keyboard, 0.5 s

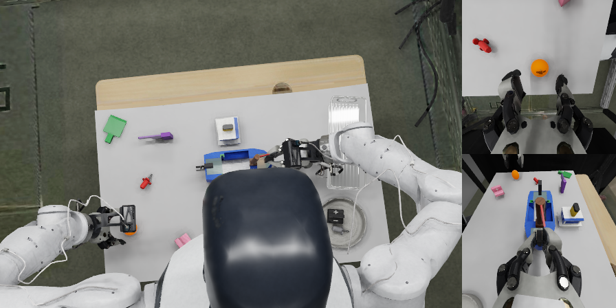R 103 1525 238, -92 38 -10, -11 0 99, 11. L -301 1573 57, 47 88 4, 9 0 -100, 64. Camera 1625, 0 99 16, 100 0 0

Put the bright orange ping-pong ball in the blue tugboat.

R> x11 L> d8 f16 s1
